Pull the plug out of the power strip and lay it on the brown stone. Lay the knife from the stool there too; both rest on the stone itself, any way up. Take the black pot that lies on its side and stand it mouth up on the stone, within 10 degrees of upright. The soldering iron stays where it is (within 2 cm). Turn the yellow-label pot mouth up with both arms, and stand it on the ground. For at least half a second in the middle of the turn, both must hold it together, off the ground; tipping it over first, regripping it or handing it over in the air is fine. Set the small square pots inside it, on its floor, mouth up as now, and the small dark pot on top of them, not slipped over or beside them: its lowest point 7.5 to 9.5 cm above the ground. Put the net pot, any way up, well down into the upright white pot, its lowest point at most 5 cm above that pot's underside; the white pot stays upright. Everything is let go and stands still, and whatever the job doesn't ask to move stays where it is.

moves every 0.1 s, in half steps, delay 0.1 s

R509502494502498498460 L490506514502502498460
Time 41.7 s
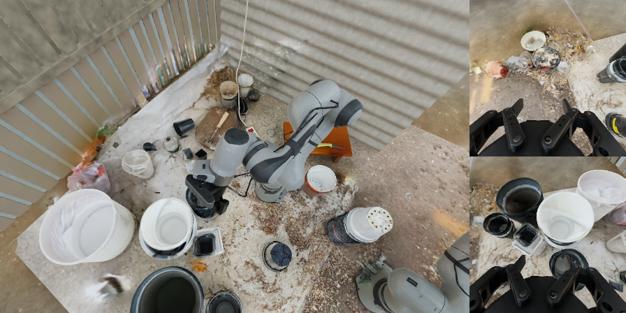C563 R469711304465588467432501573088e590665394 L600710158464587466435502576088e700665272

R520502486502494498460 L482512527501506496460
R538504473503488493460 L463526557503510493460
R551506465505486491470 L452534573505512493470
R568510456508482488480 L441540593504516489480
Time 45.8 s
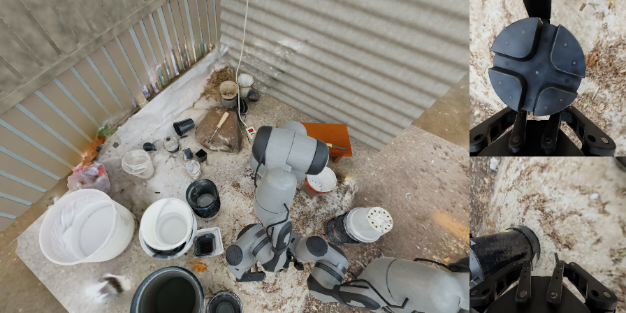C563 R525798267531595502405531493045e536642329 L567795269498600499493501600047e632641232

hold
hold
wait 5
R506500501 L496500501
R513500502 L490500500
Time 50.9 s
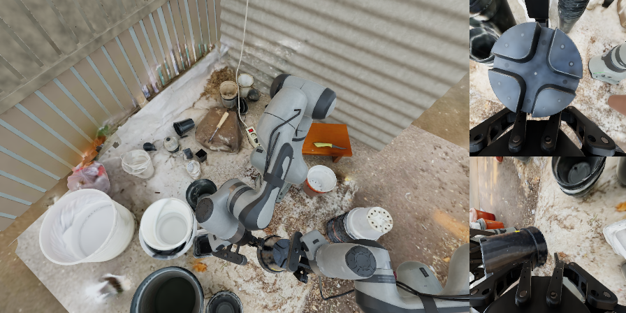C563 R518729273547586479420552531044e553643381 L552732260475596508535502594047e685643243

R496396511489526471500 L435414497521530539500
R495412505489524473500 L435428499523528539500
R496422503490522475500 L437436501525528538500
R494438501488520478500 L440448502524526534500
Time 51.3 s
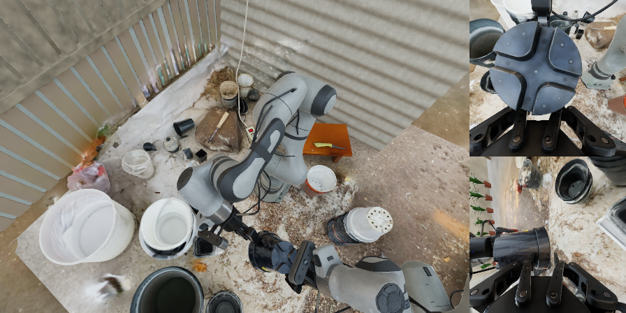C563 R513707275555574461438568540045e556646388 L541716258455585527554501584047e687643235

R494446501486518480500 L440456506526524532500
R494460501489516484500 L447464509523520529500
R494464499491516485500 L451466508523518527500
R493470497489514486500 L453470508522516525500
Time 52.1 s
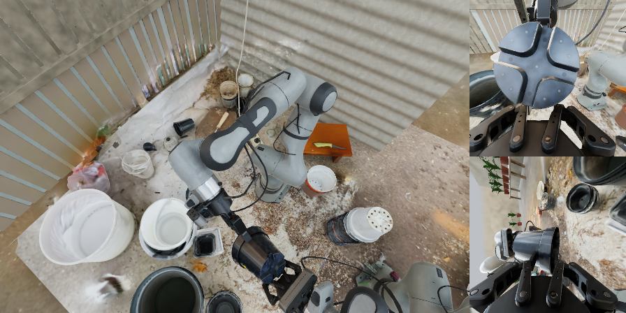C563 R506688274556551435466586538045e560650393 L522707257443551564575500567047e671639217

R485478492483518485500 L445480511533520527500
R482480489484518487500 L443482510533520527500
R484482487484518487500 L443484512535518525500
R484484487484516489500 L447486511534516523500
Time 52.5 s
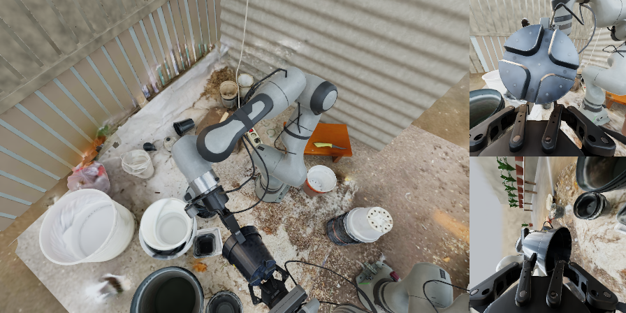C563 R501683272551537422479593530045e562652396 L511705259446525580583500556047e654638218

R484488487482516489500 L449488511532516523500
R484490487482514491500 L453490510532516519500
R483492485484514491500 L455492510531514517500
R485494486486512492500 L461492507527512516500
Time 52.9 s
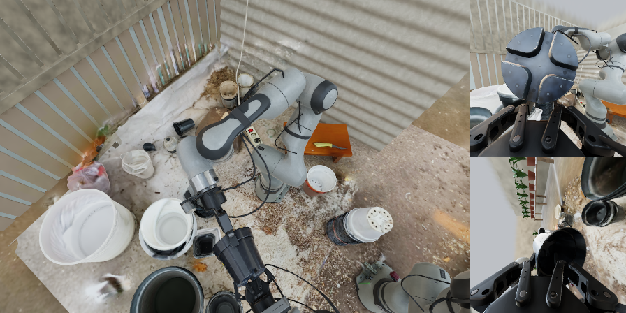C563 R497680268544523413489597520045e563653398 L502704261455499589589499545047e633641225

R488494488487510494500 L468490505525510514500
R495498493491506495500 L478490504518506509500
R497500496495502497500 L484492503511502506500
L494490501505500503500
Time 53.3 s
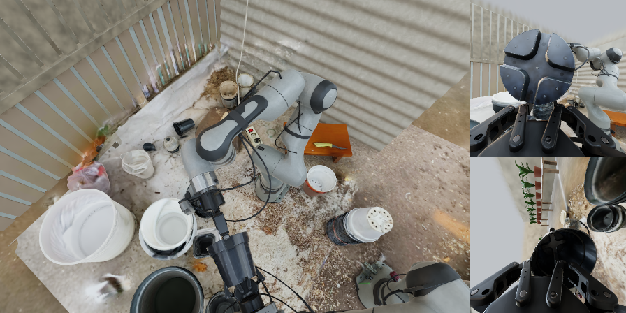C563 R494679266538515409494599514045e563654398 L496704262461483591592499539047e618647229

L498488498
R504502499 L500490498
R504502499 L500490500
L498490500
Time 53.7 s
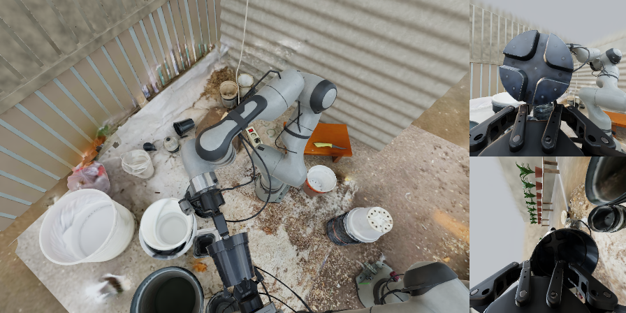C563 R494679266538514409494599513045e562654399 L496704262462482591592499539047e617648229

L498490500
L498492500
R502504500 L500492500
R502504500 L500494500
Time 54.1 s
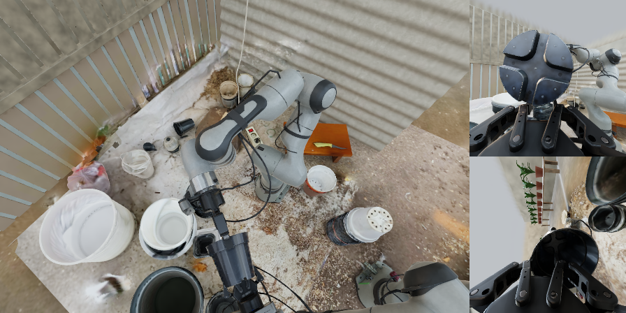C563 R494678266538514409494599513045e562654399 L496704262462482591592500539047e617648229

R502504500 L500494500
R502506500 L500494500
R502506500
R502508500
R502508500
R502508500
R502508500
R502502500500500500460 L500502500500500500540
R502494500500500500460 L500506500500500500540
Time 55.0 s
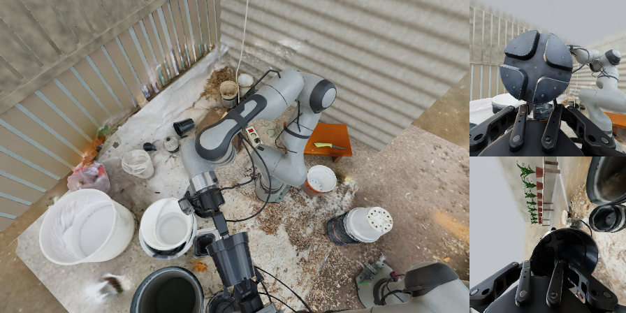C563 R494678266538514409495599512043e562654399 L496703262462481590592500539047e617648229

R504496499502500500460 L500510500500500502540
R504502497502498500469 L498514500500500500531
R504506497502498502480 L504510485496500499522
R502506498502500502490 L509500470491500497513
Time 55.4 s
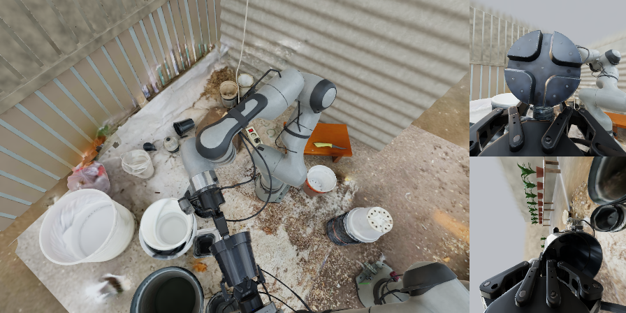C563 R494676266539513409495599512007e562654399 L496704262462481590592500539081e617648229

R500504498 L520488452487500494500
L525486445485500492500
L522488460489500496500
L514492473
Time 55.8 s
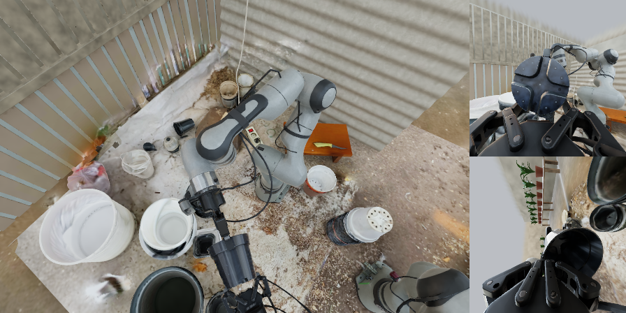C563 R494677265539514409495599513004e562654399 L499699254461488591592500539088e622645226

R496504503 L504504489
R496504503 L505506491
R496504503 L505506493
R496504503 L505506493
R496504503 L505506493
R496504501 L505508493
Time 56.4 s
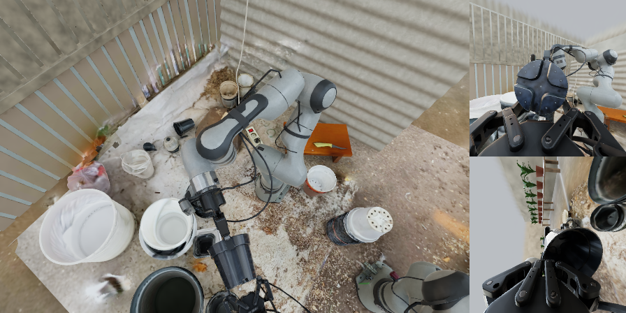C563 R494676265539514409495599513004e562654399 L500698252461489591592500539088e624644225

R496504501 L503506493
R496502501 L501506496
L501506504
L499506504
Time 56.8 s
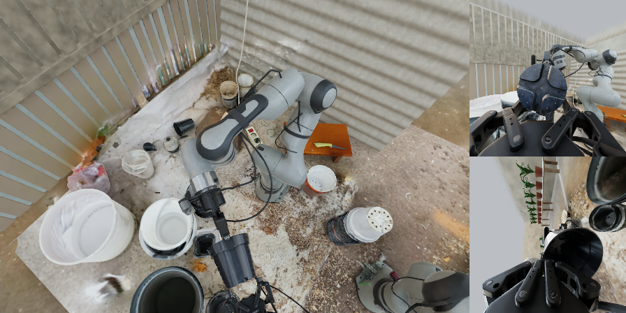C563 R494677266538515409494599513004e563654399 L500698251461489591592500539088e624644224

L499506504
L498504502
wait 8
L503498495500500498484
L505494491500500498484
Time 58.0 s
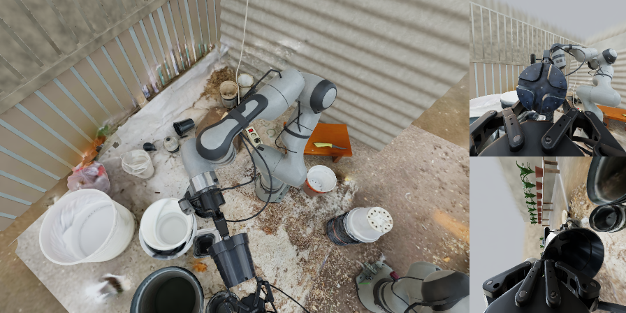C563 R494677266538514409494599513004e562654399 L500699252461490592592500539088e624644225

L505492491500500500485
L505492493502500500486
R498502502 L503494493502500500486
R498502502 L503494493502500500486
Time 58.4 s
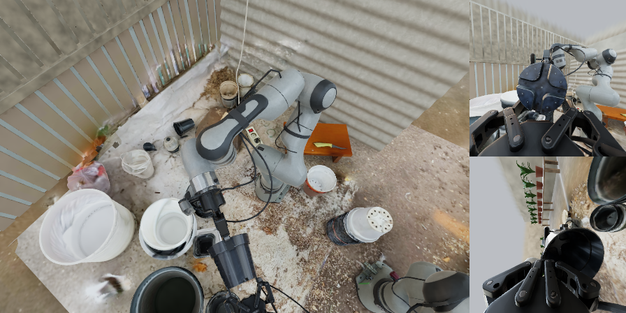C563 R494677265538514409495599513004e562654399 L501698251461490592592500539086e625644224

R498502502 L503494493
R498502502 L503496495
L503496495
L503496495
L501496496
L501496496
L501496496
L501496496
L502496498
L502498498
L502498498
L502498498
L502498498
L502498498
L502498498500500500514
L502498498
L502498498
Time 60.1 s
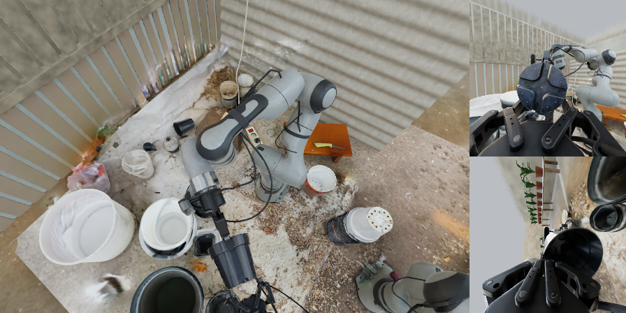C563 R494677265538514409495599513004e562654399 L501698251461490592592500539087e625644224

hold
R506498497 L501504508
R504498497 L497504507
R504498497 L496502503
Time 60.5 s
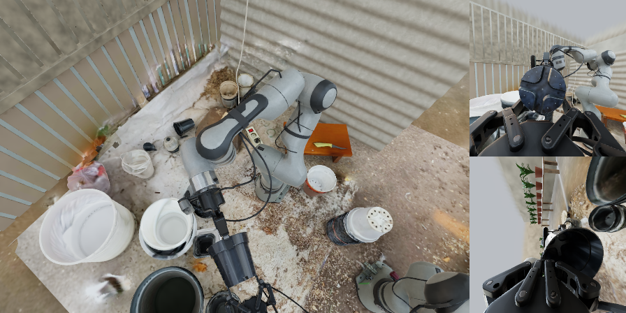C563 R494677266538515409494599514004e563654399 L501697250462490592592500539088e625644224

hold
hold
hold
R494502511506504497497 L502500489
R486504525511508494497 L508502478
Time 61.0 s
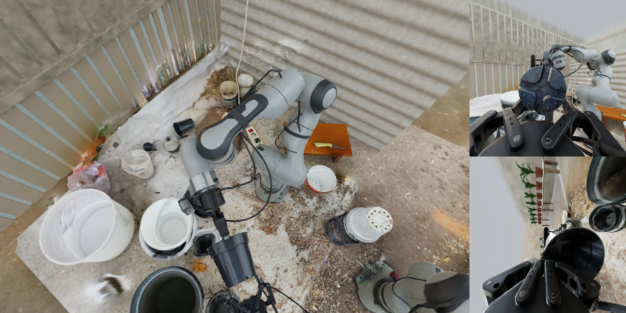C563 R494677266538515409495599514004e564655399 L501698250462490592592500539088e625644224

R471508554525518492497 L519504454
R461508571533524488497 L530508440
R454510587540530485497 L530508440
R453512591544532482497 L526508451
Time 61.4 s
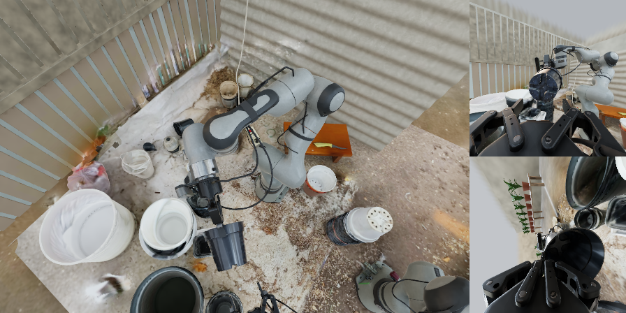C563 R487679277526529408506595531004e573657398 L504698241461490591592500539088e625644222

R449514596546532482497 L517506469
R451512596546532482497 L514504475
R452514599548532482497 L508502488
R452516599548534482497 L505502495
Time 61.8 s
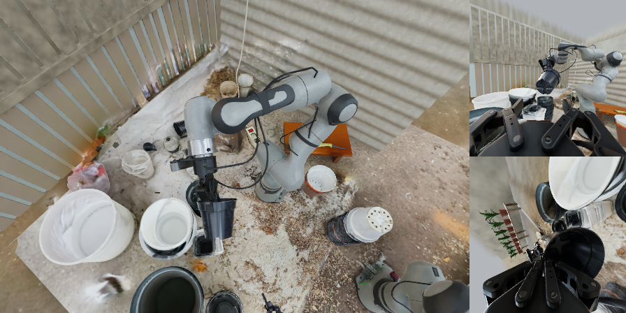C563 R477682296510555417528578556004e583657389 L507699234461490592592500539088e625644220

R459514602547534480497
R463516604547534480497
R467516605547532480497
R469516605548534482497
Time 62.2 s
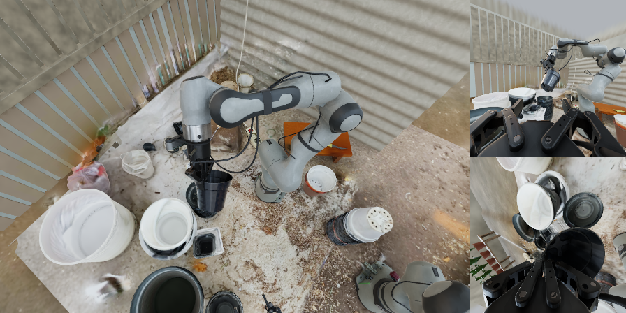C563 R468685317501579439553551567004e583653379 L507699234461490592592500539088e625644220

R480516609547534480497
R487516612547534480497
R495520612547534480497
R498526610546534482497
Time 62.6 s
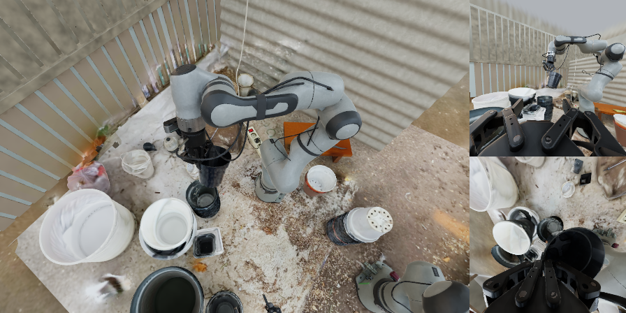C563 R464689339502595469575519563004e580648369 L508699234461490592592500539088e625644220

R501552603544532482497
R499576602540530483497
R495608580532524486497
R492620560525518492497
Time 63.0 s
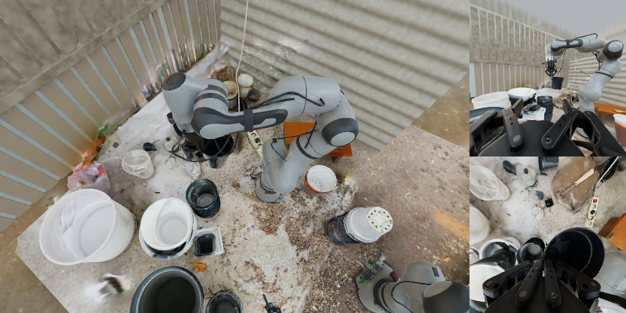C563 R464702359511599497588492547004e576645363 L508699234461490592592500539088e625644220

R494628538515512495497
R491632528510508496497
R489634516
R490634512
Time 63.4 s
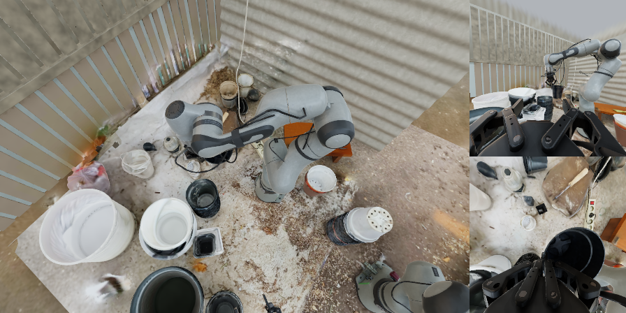C563 R463729366515599506591484539004e572643360 L508699234461490592592500539088e625644220

R491630508
R491630510
R489628508
R491626508
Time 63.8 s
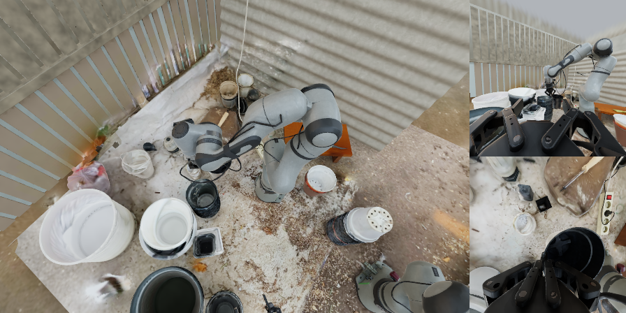C563 R461757366515599506591484539004e561640360 L508699234461490592592500539088e625644220

R493602509
R497582509
R497548507
R499532506
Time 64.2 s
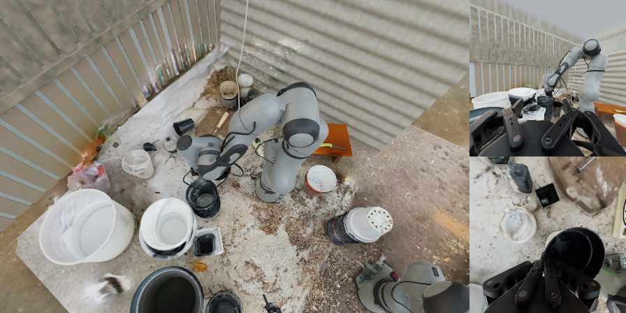C563 R461777366515599506591484539004e546638359 L508699234461490592592500539088e625644220

R499512506
R501504506
R501500506
R501500506
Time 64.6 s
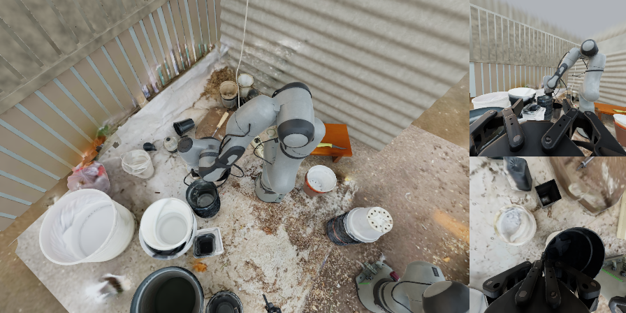C563 R460780366514599507591484538004e543638358 L508699234461490592592500539088e625644220

R501500504
hold
hold
R500500502500500500527
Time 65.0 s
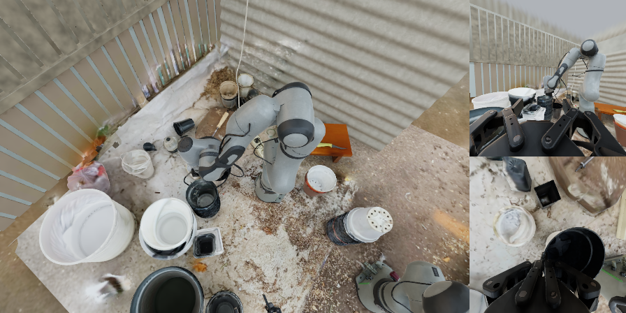C563 R461780367514599507591484538004e543638358 L508699234461490592592500539088e625644220

R500500502500500500527
R498500500500500500525
R500500500500500500514
R500500500500500500505
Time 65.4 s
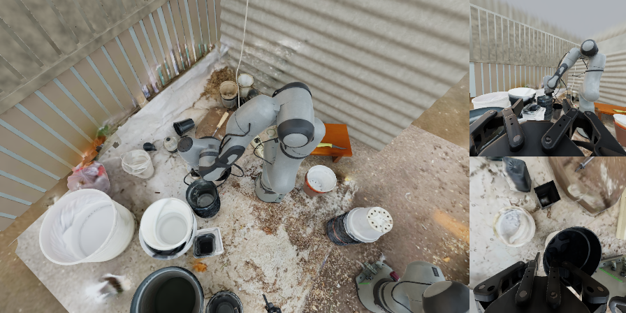C563 R460780367514599507591484538028e543638359 L508699234461490592592500539088e625644220

hold
hold
hold
hold
R498482498500500500534
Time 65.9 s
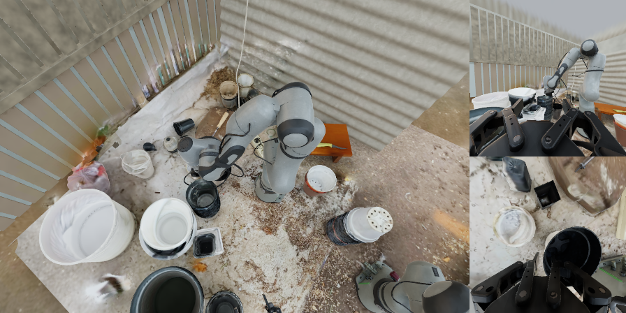C563 R460780367515599507591484538031e544638359 L508699234461490592592500539088e625644220

R493462497500500500534
R489432504500506502531
R488422510498514502521
R486448537497532505511
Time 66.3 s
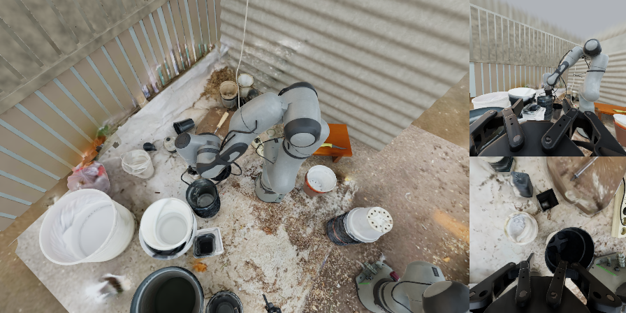C563 R458771368513599507593485535058e548638359 L508699234461490592592500539088e625644220

R484478562495548507500
R481500578495554509500
R479500577496556511500
R476500575496558511500
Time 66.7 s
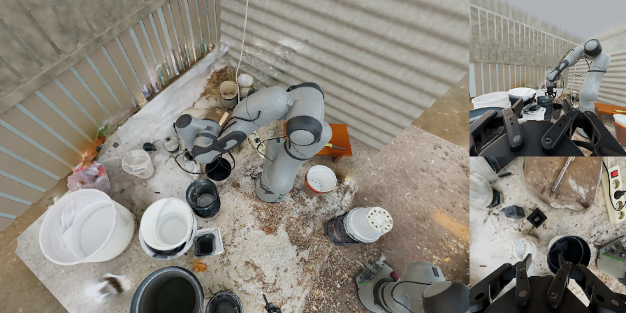C563 R455765381509600499600491500065e551638360 L508699234461490592592500539088e625644220

R479504577496558511500
R479514568496558511500
R480524560496558511500
R485536543495548509500
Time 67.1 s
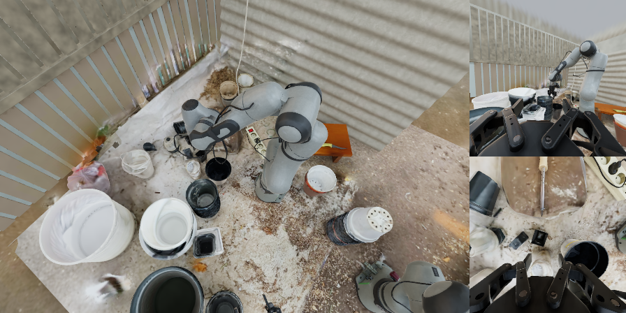C563 R451767396499600494590498456065e546638361 L508699234461490592592500539088e625644220

R489540530497540509500
R490532514497528507500
R493522509499516504500
R497508505498508502500
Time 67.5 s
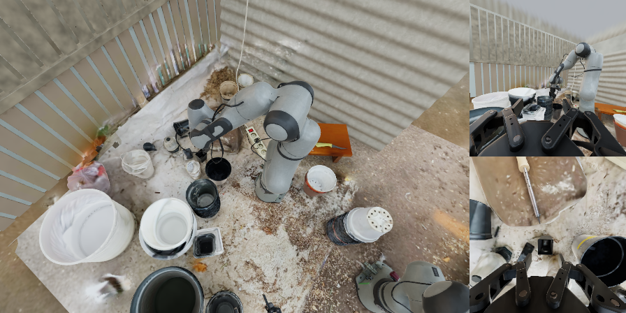C563 R449774402493600493575501434065e539639362 L508699234461490592592500539088e625644220

hold
hold
hold
R500516498
R500534500
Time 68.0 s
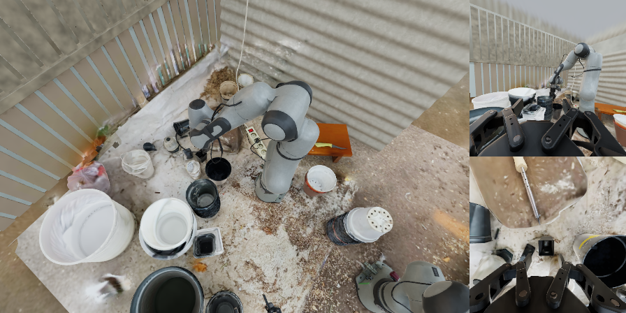C563 R449775403492599493574501433065e537639363 L508699234461490592592500539088e625644220

R498560500498498502500
R494570501
R494552499
R494532499
